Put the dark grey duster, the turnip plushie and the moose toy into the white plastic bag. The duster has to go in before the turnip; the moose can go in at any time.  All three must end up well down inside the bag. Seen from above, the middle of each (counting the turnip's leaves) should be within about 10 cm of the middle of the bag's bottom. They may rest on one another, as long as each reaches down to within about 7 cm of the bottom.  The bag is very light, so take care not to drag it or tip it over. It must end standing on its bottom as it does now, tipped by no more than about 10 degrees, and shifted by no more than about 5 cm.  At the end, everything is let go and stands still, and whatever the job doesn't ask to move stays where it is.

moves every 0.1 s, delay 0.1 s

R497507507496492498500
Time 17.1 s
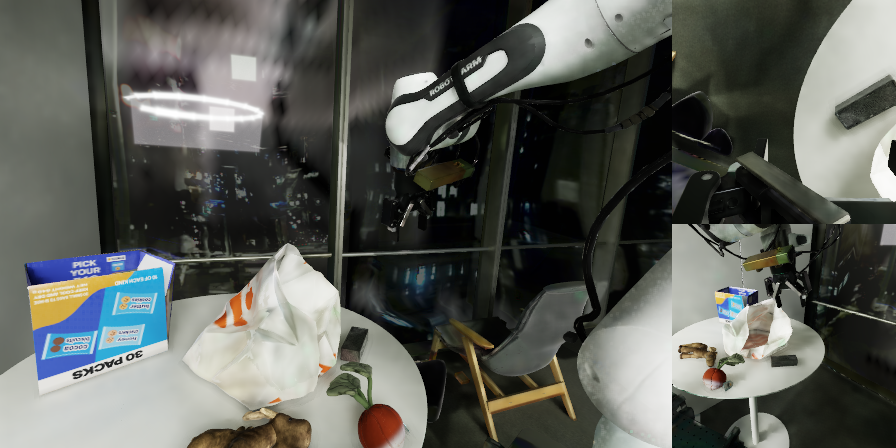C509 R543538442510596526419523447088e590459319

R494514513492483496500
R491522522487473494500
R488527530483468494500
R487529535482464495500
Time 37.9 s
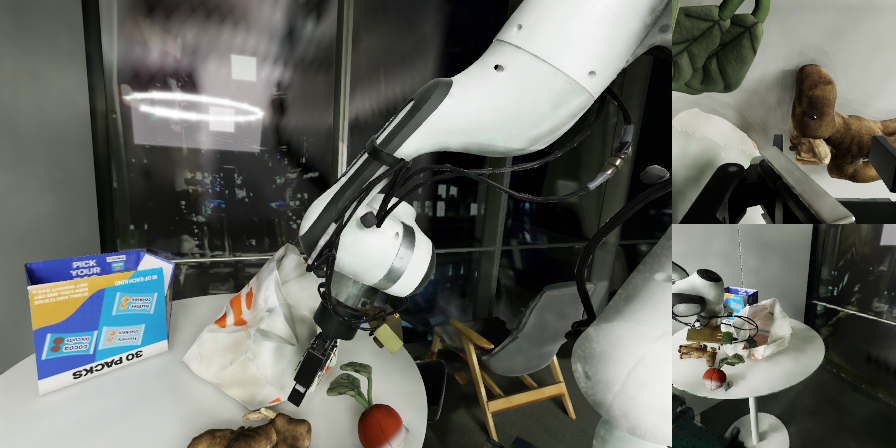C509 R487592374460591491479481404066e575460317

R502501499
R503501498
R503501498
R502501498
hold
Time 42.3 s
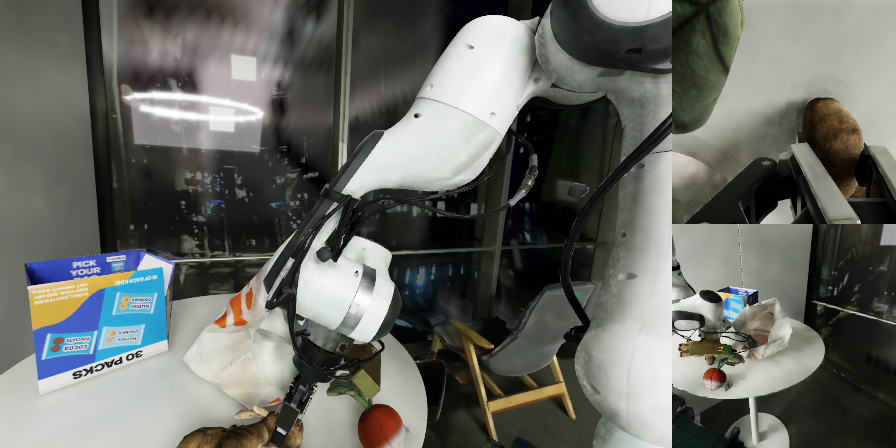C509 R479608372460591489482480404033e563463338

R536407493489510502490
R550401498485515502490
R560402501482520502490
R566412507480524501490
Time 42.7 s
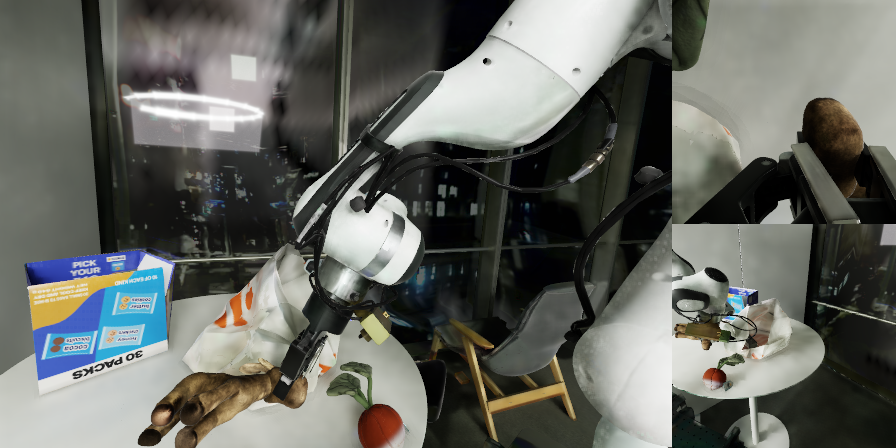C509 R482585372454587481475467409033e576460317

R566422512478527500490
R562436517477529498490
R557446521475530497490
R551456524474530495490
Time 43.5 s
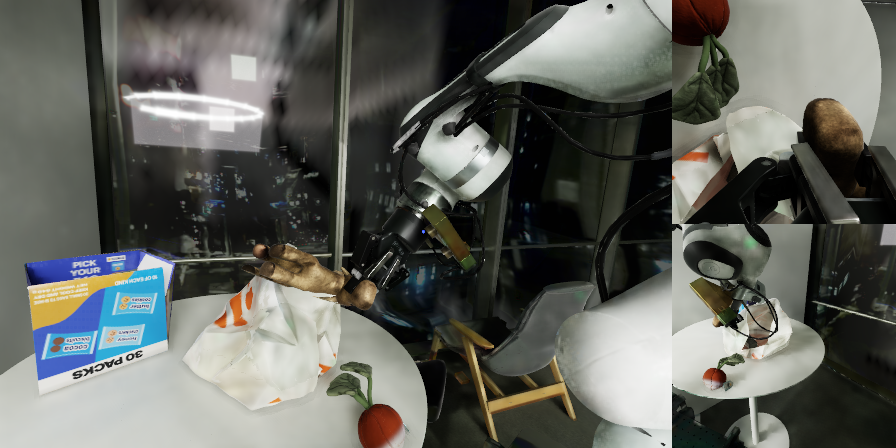C509 R509553389439576477435436458033e586464297

R522482530470524487490
R516489529469523484490
R512493529468521482490
R506498527468519479490
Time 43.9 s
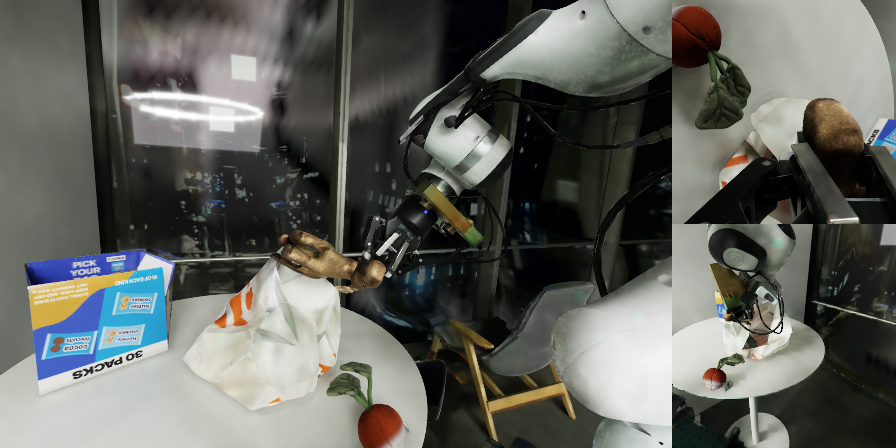C509 R514548399440576474423437493033e583461306

R502501526468518477490
R497505523468516475490
R493507521468514474490
R492507518471511475490
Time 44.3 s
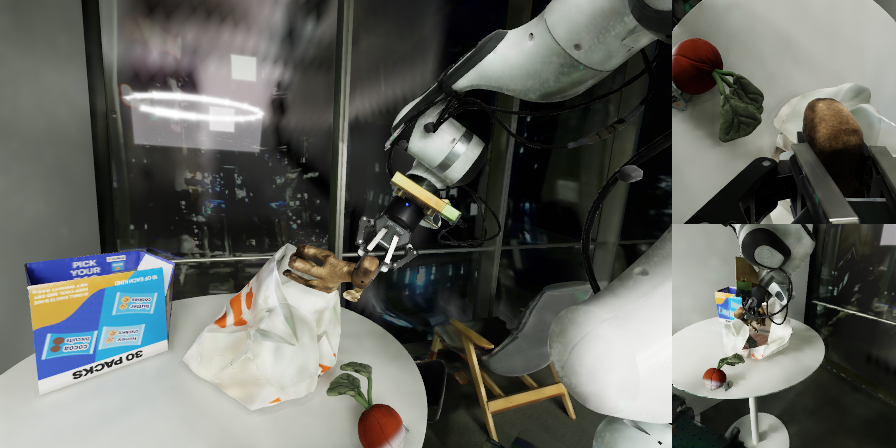C509 R513550407448577464415454525033e580459323

R492507516473508476490
R497502509480505482490
R503497504487503488490
R508493499492501492490
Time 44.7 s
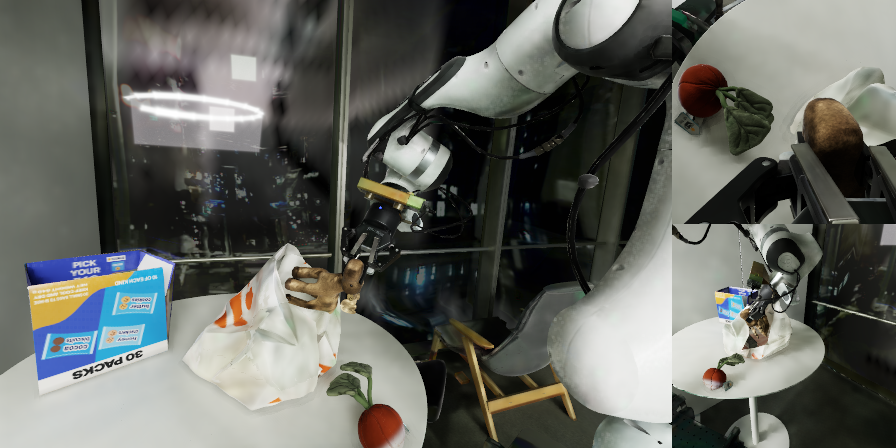C509 R508555413457576451412475540033e577461341

R512489495495500493490
R514488492496500494490
R514488491496500494490
R512490492497500495490
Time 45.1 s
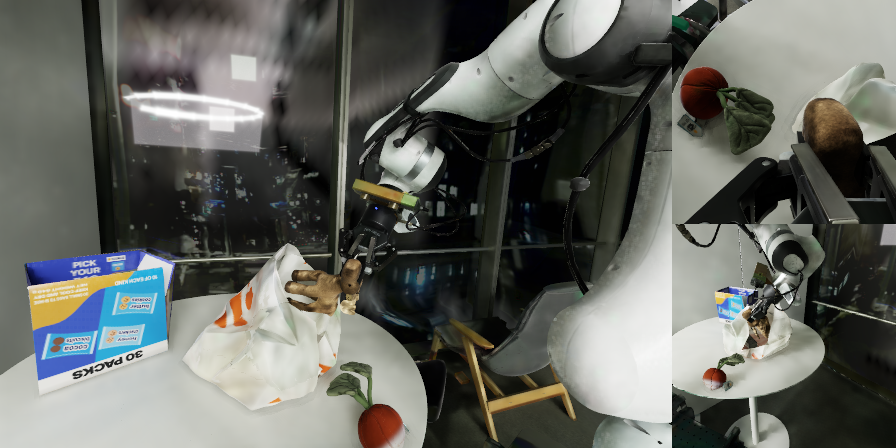C509 R508555414459575449411479541033e576462345

R509493493498500497490
R505496494
R502499495
R501501497
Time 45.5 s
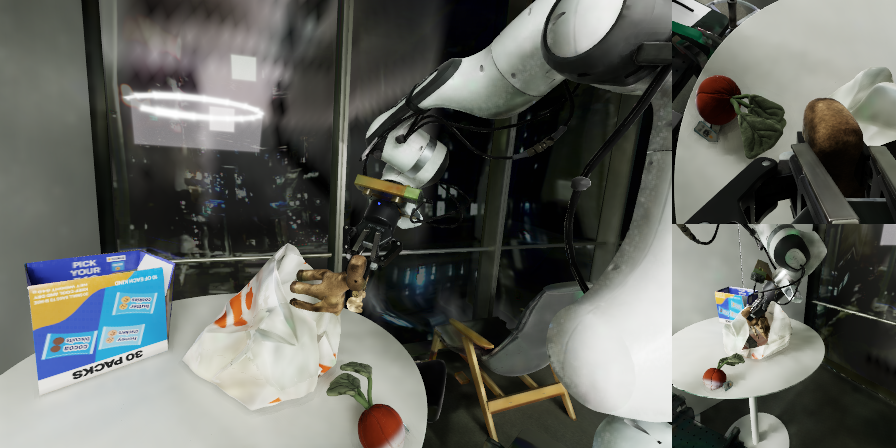C509 R510552413461575447411483542033e577461344

R500502497
R501503498
R501502498
R501502499
hold
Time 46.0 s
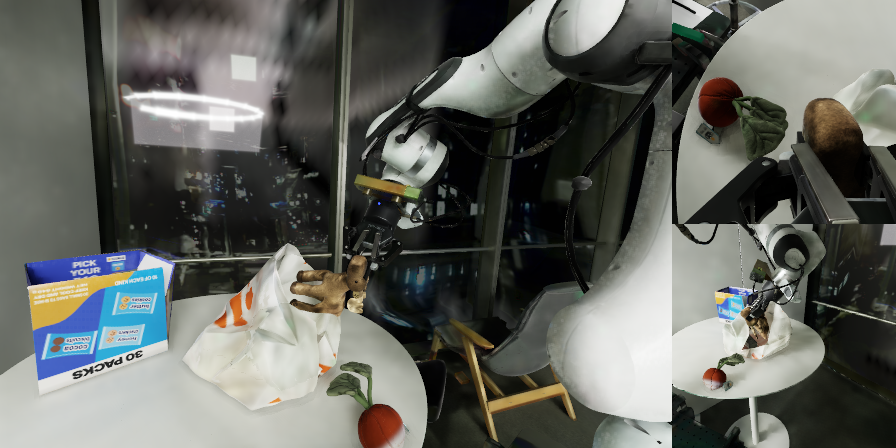C509 R511552412462575446410484542033e577461343

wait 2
R499500502
R499500502
R499501502
R499501502
R499501502
R498501502
R498501502
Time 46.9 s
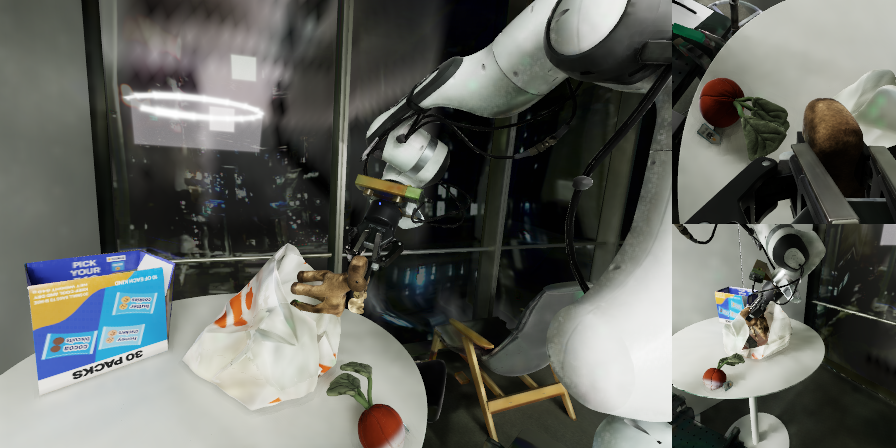C509 R511552412462575447410484541033e577461343

R498501501
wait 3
R489500503495501498490
R479500506490502495490
R462504512484503491490
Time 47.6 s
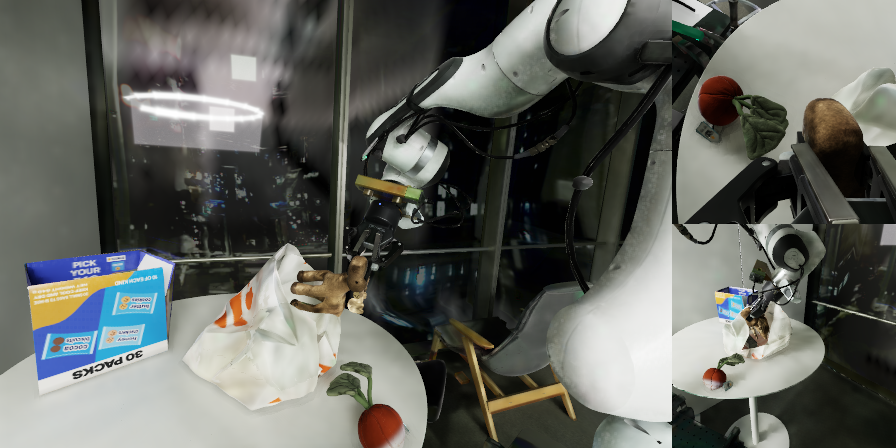C509 R510553412462576447411484542033e576462344

R448507517478504487490
R443515520476503486490
R445523522477502486490
R453530523481500488490
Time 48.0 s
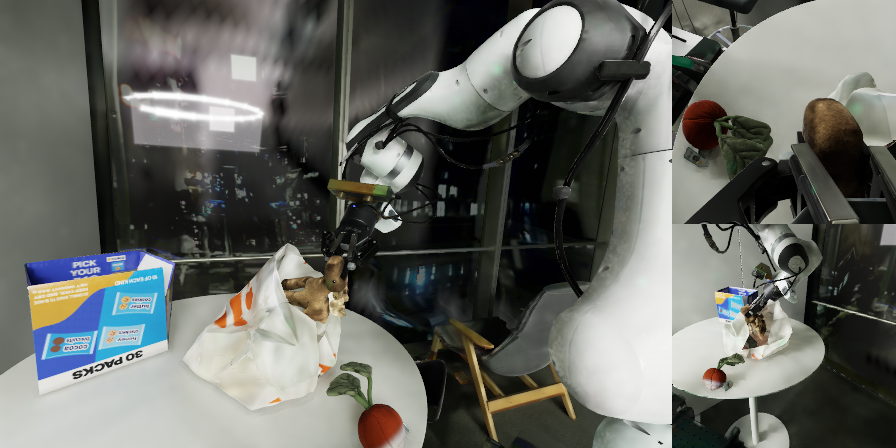C509 R497555415464570438412498548033e573466357

R461533523485500489490
R467531523490500492490
R471527522493500494490
R474524523500501500490
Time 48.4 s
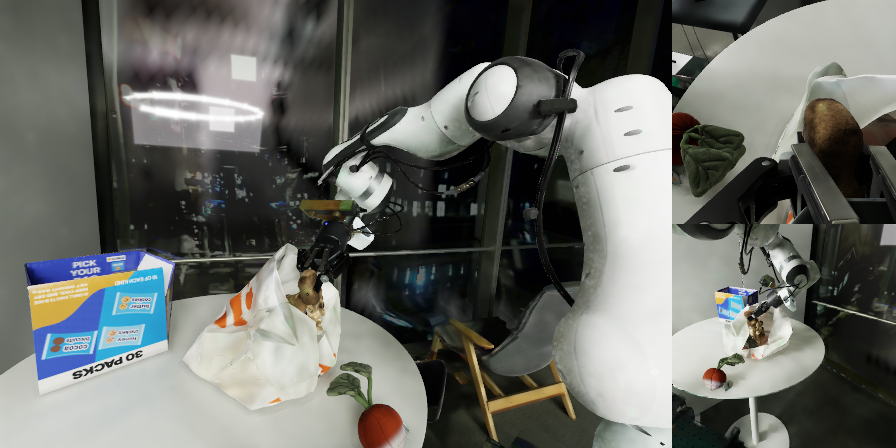C509 R485565420467564430413509549033e567477373

R474523524506502504490
R479523520516500508490
R483522512523498510490
R491524499527494508490
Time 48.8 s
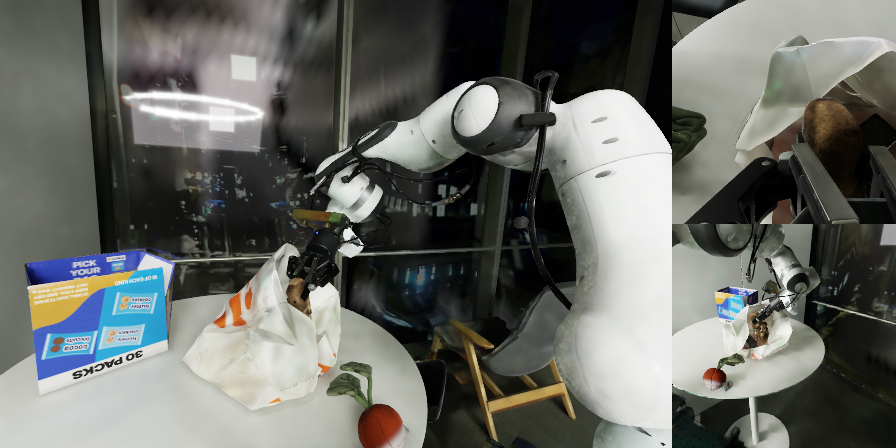C509 R478572428462567437414499551033e565481377

R500525487530491505490
R507525479531488501490
R512526477533486498490
R514527480532484497490
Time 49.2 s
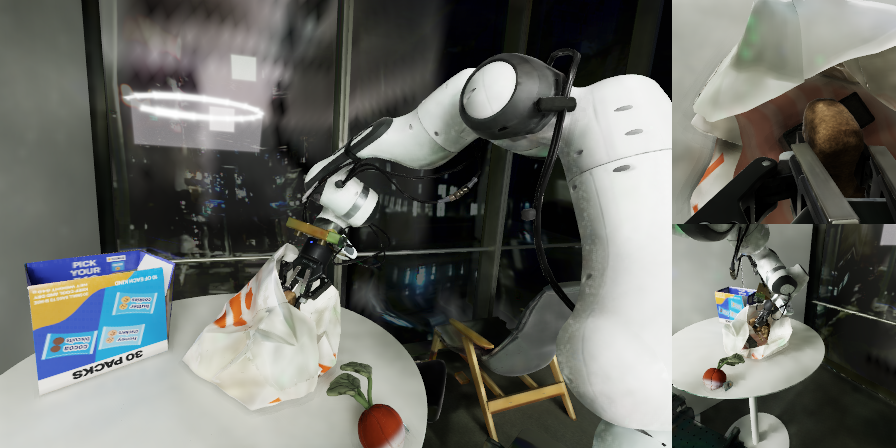C509 R474580428460580456412480542033e564476370

R515527483531482496490
R514527490530480496490
R513526497529478497490
R510525504527477497490
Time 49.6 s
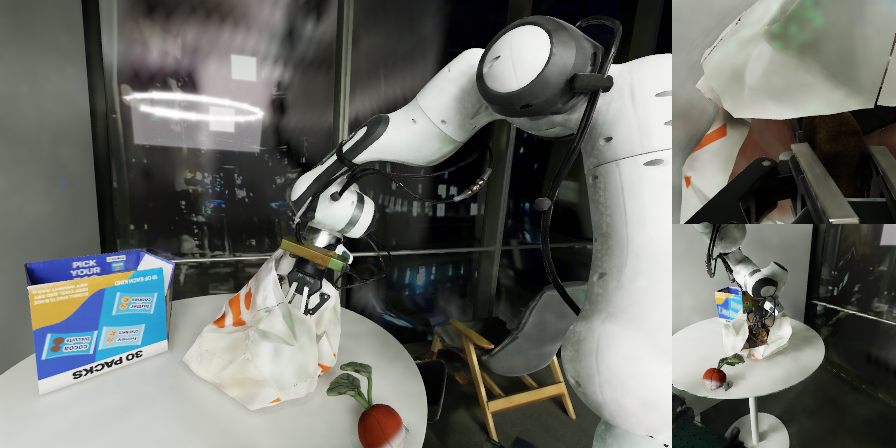C509 R475588425469592477406473519033e563470361

R508523509526476498490
R505521514523476498490
R503519517521476498490
R501515517517479498490
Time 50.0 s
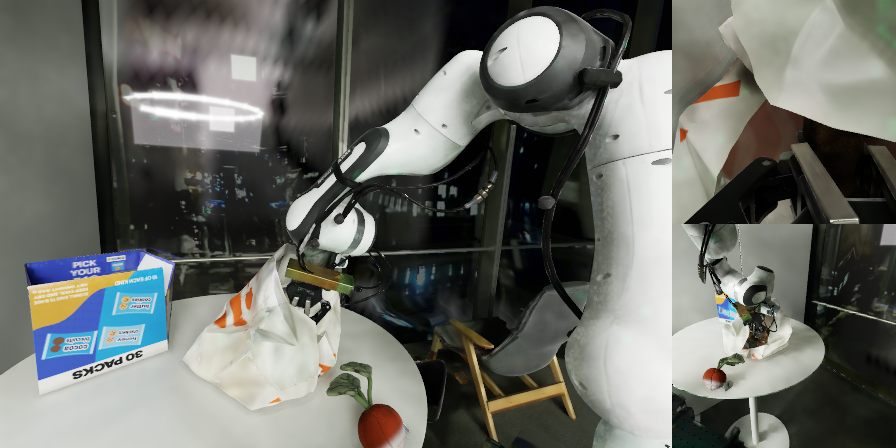C509 R477595428474596495404473490033e562470359

R499514517514482499490
R498512514509487499490
R499511511506491499490
R499509508504495499490
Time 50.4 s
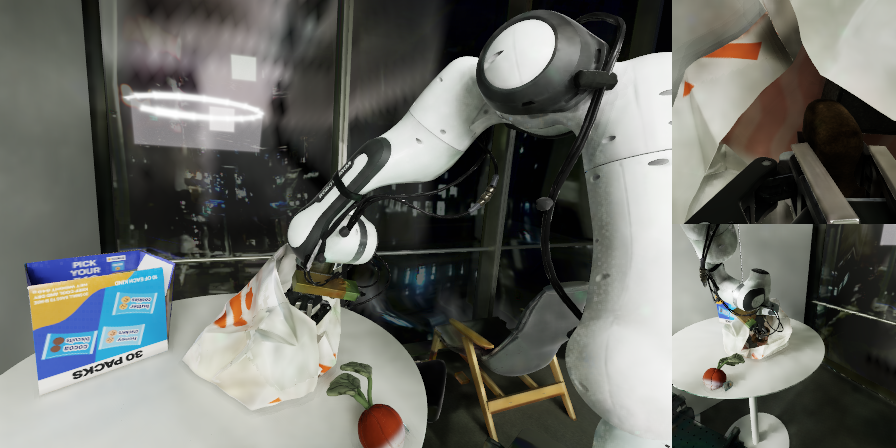C509 R477597431474597504407476471033e561470360

R499507506502497499490
R499506504501497498521
R499506503501498498521
R499505503501498498521
